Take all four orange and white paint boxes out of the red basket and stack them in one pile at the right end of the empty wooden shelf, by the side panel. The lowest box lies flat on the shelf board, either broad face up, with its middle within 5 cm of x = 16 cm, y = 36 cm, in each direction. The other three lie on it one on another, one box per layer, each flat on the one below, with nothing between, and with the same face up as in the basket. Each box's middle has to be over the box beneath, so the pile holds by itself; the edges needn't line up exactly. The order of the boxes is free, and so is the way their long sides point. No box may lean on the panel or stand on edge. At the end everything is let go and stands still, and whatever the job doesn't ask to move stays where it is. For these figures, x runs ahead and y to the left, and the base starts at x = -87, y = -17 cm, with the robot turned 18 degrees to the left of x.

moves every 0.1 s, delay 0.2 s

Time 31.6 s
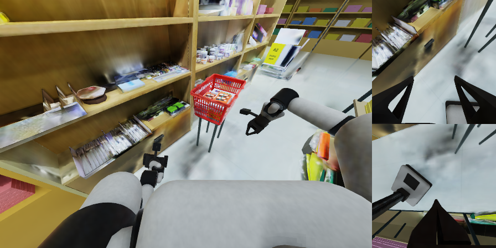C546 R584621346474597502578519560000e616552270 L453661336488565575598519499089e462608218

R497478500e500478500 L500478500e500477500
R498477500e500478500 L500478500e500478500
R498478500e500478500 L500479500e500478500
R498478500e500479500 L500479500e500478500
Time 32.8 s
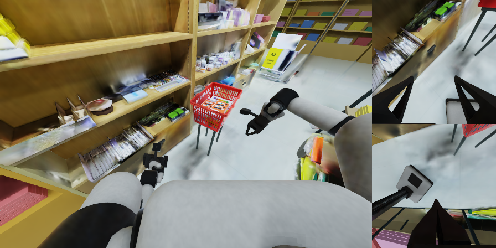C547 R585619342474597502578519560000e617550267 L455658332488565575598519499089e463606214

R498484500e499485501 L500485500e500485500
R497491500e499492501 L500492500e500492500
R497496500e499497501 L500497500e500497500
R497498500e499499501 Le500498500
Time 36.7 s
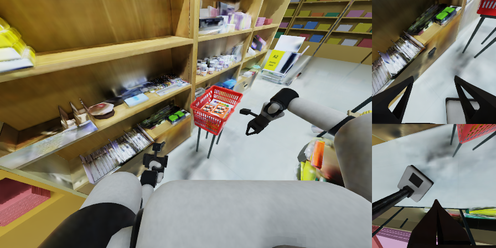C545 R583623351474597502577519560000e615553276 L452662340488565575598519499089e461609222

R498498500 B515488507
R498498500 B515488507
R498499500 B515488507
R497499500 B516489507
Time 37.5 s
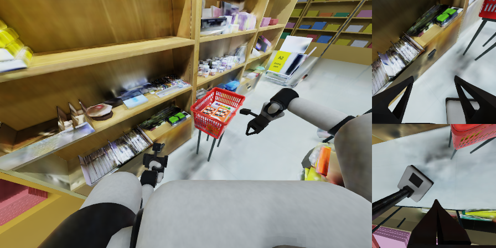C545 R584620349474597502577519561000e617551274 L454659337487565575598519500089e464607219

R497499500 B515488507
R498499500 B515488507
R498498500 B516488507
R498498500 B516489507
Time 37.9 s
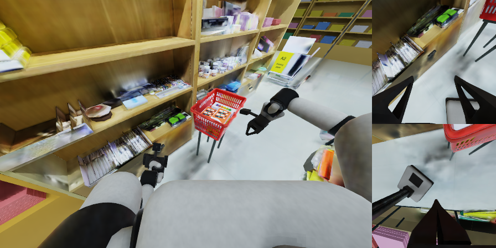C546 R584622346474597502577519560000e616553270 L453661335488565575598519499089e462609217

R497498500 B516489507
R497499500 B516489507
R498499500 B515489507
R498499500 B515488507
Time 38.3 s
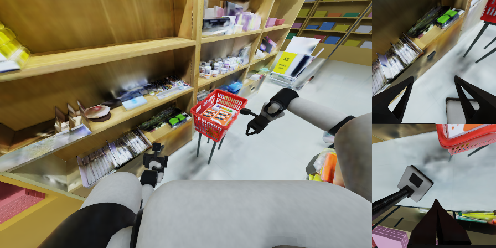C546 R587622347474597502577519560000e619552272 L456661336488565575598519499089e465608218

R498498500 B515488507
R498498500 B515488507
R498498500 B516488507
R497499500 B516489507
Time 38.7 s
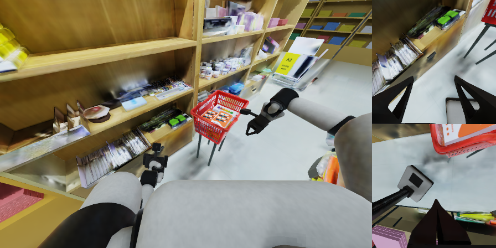C545 R583619347474597502578519559000e615550272 L453659338489565576598519498089e460606220

R497499500 B516489506
R498499500 B516489506
R498498500 B515489507
R498498500 B515488507
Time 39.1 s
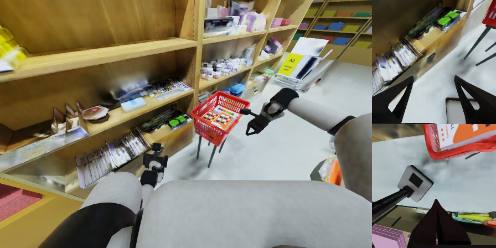C545 R584621344474597502578519559000e615552268 L453660335489565576598519498089e461608217

R498499500 B515488507
R497499500 B516488507
R498498500 B516488507
R498498500 B516489507
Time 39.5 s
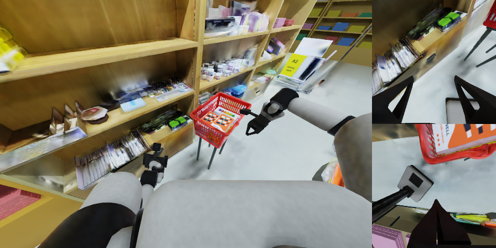C545 R583621347474597502578519560000e614552272 L452660338488565575598519498089e460608219

R498499500 B516489507
R497499500 B515489507
R498498500 B515488507
R498498500 B515488507
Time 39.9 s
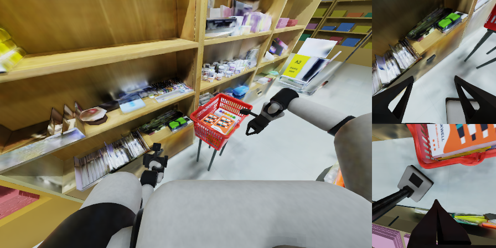C546 R584622348474597502577519560000e616552272 L453661337488565575598519499089e462608219

R498499500 B515488507
R497499500 B516488507
R498498500 B516489506
R498498500 B516489506
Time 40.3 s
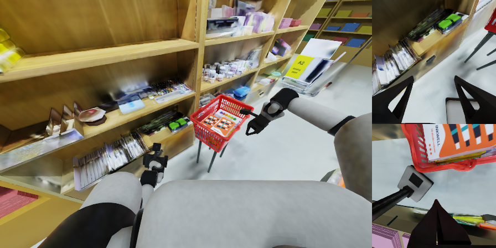C546 R582622349474597502578519560000e614553274 L451661339488565575598519499089e460609221

R498499500 B516489507
R497499500 B515488507
R498498500 B515488507
R498498500 B515488507
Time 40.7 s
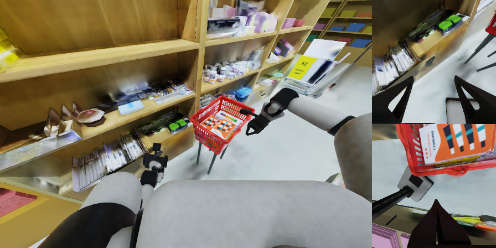C546 R584622347474597502578519560000e616552271 L453661337488565575598519499089e462608218

R497499500 B515489507
R497499500 B516489507
R498498500 B516489507
R498499500 B516488507
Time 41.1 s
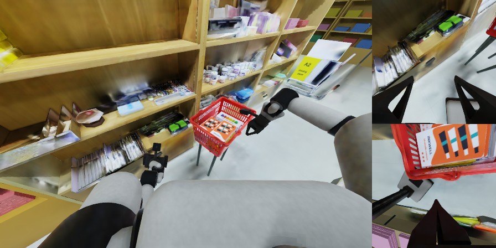C546 R586618345474597502578519560000e618549269 L455657335488565575598519498089e464605217

R498499500 B515488507
R498498500 B515488507
R498498500 B515488507
R498499500 B515489507
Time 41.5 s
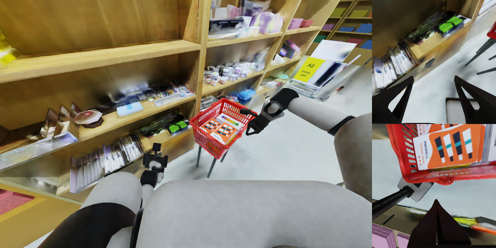C545 R581621352474597502577519560000e614551277 L451660341488565575598519499089e460607223

R497499500 B516489507
R498498500 B516489506
R498498500 B516488506
R498499500 B515488507
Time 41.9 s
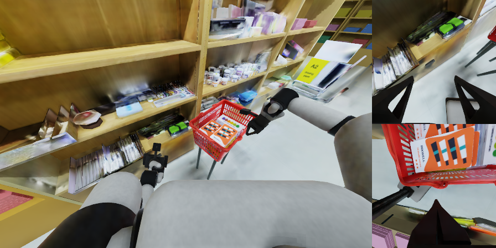C546 R587627349474597502577519560000e619557274 L456666339488565575598520499089e465613221

R497499500 B515488507
R498498500 B515488507
R498498500 B515489507
R498499499 B516489507
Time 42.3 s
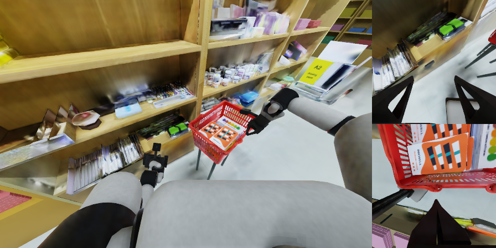C545 R590623347474597502577519561000e623554272 L459662335487565575598520500089e469610217

R498499499 B516489507
R497498500 B516488507
R497498501 B515488507
R498498500 B515488507
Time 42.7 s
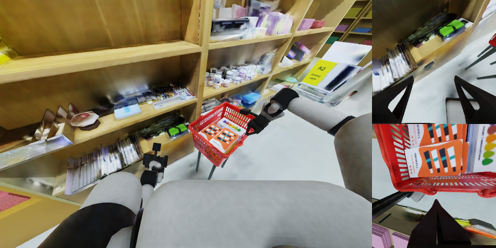C546 R586621349474597502577519560000e618552274 L455660338488565575598520499089e464608220

R498498500 B515488507
R497499500 B515489507
R497499500 B515489506
R498498500 B515489506
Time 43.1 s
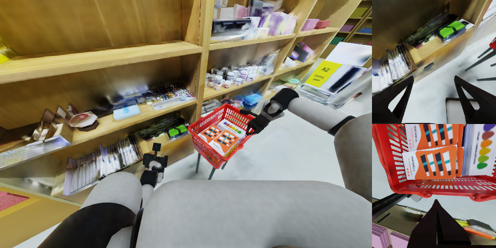C546 R587621347474597502577519560000e619552272 L456660336488565575598520499089e465608218

R498498500 B515489507
R497498500 B516488507
R497499500 B516488507
R498499500 B516488507
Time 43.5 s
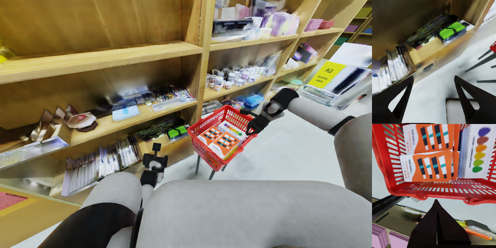C546 R584616348474597502577519561000e617547273 L454655337487565575598520500089e463603219

R498499500 B515488507
R498498500 B515488507
R498498500 B515489507
R498499500 B515489507
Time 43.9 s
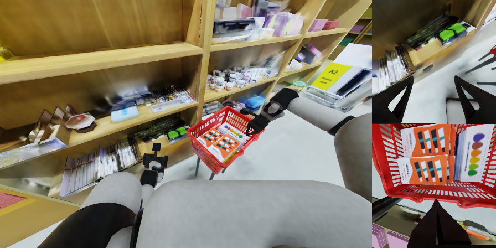C546 R584620345474597502577519560000e616550270 L453659334488565575598520499089e462606216

R497499500 B516489507
R497498500 B515488507
R498498500 B515488507
R498499500 B515488507
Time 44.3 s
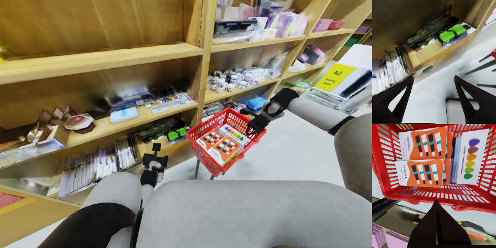C546 R583623346474597502577519561000e615554271 L452662335488565575598520500089e462610217

R498499500 B515488506
R497498500 B516489506
R498498500 B516489507
R498498500 B516489507
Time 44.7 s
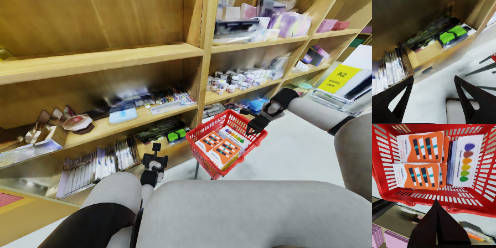C546 R583628347474597502578519560000e615559272 L453667337488565575598520499089e461615219

R497499500 B515488507
R497499500 B511491505
R498499500 B507494502
R498498500
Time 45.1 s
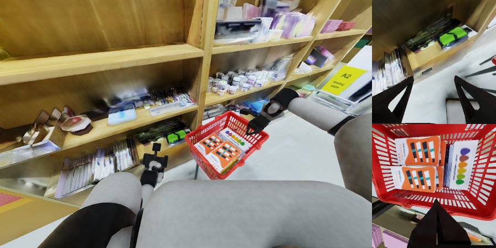C545 R586620349474597502577519561000e619551273 L456659337487565575598520500089e465607219

R498498500
R498499500
R497499500
R497513503
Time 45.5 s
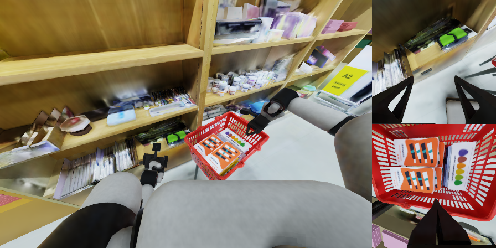C545 R588620349474597502578519560000e620552274 L457659339488565575598520499089e466607221

R497528506501501500500
R496536507
R494539504500500500500
R495537505
R495536505501500499500
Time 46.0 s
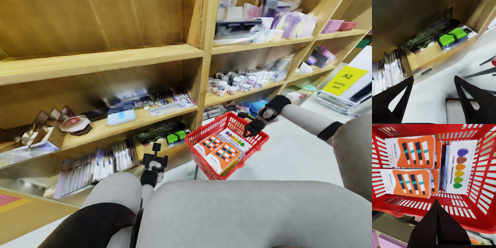C545 R588630352475597503578518560000e617557275 L457659339488565575598520499089e466607221

R496537503
R494537501
R495537500
R494533500
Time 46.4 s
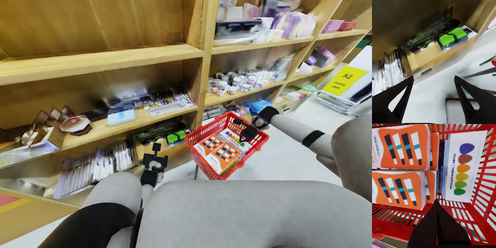C545 R588645354476597504579517560000e613565277 L457659339488565575598520499089e466607221

R494529499
R494520499
R496514499
R488506494498500504500
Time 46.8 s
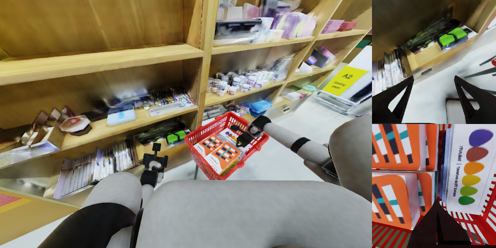C545 R587658353476597504579517560000e609571278 L457659339488565575598520499089e466607221

R479502487495499508500
R472500482493498510500
R467500479491497512500
R468500481493497511500
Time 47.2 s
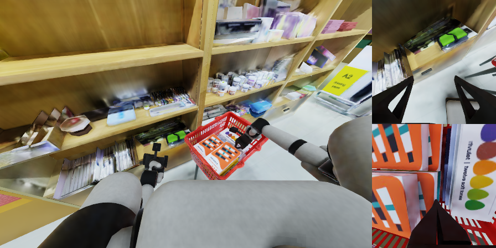C545 R585660351472596501578522559000e608572278 L457659339488565575598520499089e466607221

R473501484494498509500
R479501489496499506500
R481501490497499504500
R493500498498499504500
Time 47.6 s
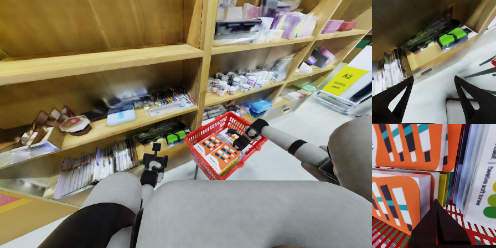C545 R579660347464593495574532559000e608572278 L457659339488565575598520499089e466607221

R503499506498499504500
R503486505498499503500
R500473504
R490473500
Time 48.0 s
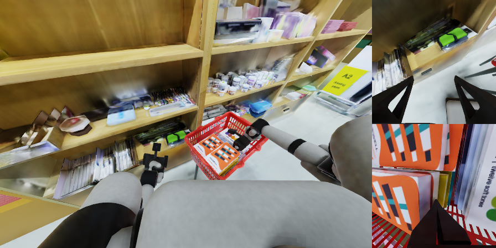C545 R579660347461592492573536558000e608572279 L457659339488565575598520499089e466607221

R486483495
R484494490
R484500486
R486498487
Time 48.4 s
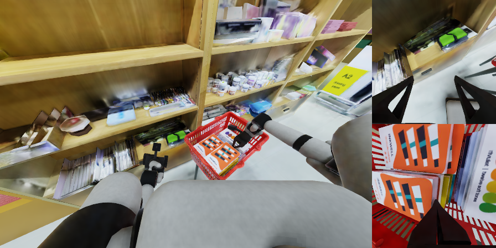C545 R577652348461592493572535559000e610568279 L457659339488565575598520499089e466607221

R486495487498500503500
R484489489498499503500
R484486489498499502500
R483479489498499502500
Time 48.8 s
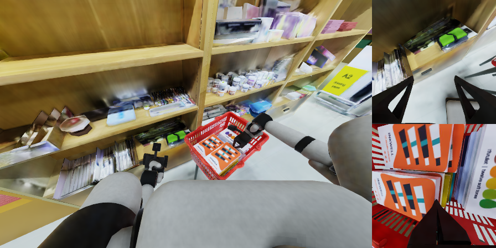C545 R577650347464593496574531559000e612568277 L457659339488565575598520499089e466607221

R484473489499500502500
R483469488502493501500
R483467487505485500500e514469496
R482466486506481500500e514463497
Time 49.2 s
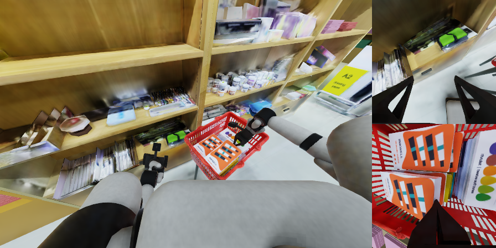C545 R576643346466594497575529559000e614566275 L457659339488565575598520499089e466607221

R480465486506482501500
R477467484505482500500
R477470482505481499500
R474470480505481499500
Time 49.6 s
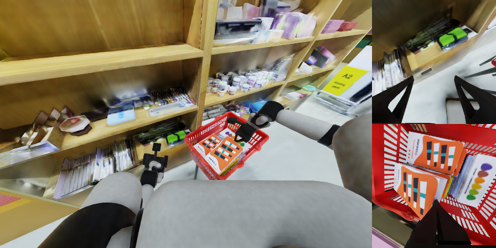C545 R572628343472596501560517578000e619553273 L457659339488565575598520499089e466607221

R472470478505481499500
R468472475505481499500
R466475474505481498500
R465480473504481498500e497476502
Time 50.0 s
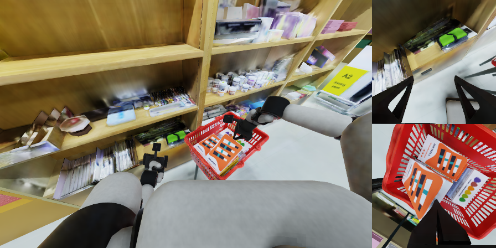C545 R566617339476597504543507590000e621544271 L457659339488565575598520499089e466607221

R465483472503482498500e495476504
R473488479501488500500
R470491478501487500500
R469493475503484498500
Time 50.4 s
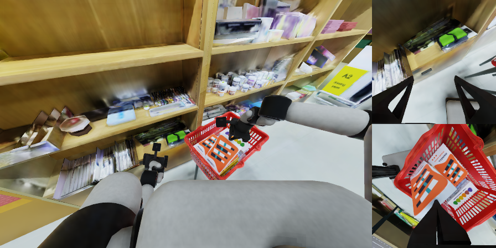C545 R555608331481598508519495598000e620534271 L457659339488565575598520499089e466607221

R473494478501488500500e492487507
R476498480500488499500e491486508
R480500483502486497500
R482500485501489498500
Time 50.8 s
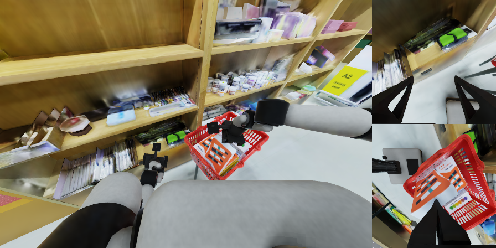C545 R546605324483598510501490600000e618531273 L457659339488565575598520499089e466607221

R484500485500488499500
R484501484500484498500e491482505
R488502486499488499500e491480504
R496493495502489499500
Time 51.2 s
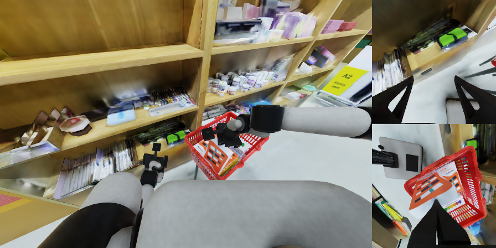C545 R540605321485598511484486598000e616527275 L457659339488565575598520499089e466607221

R502485501505485498500
R502484500505481496500
R499484501505481496500e493471490
R498491499505466495525e492471488
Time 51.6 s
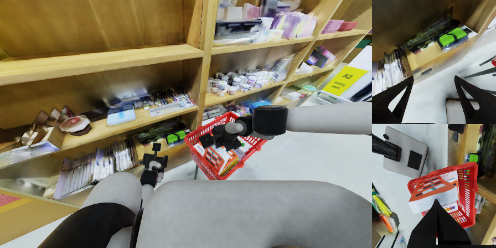C545 R537604317484598510466485593000e614520274 L457659339488565575598520499089e466607221

R499494503508450494525
R502496504510445493540
R503499501508446493529
R501499500507445493535
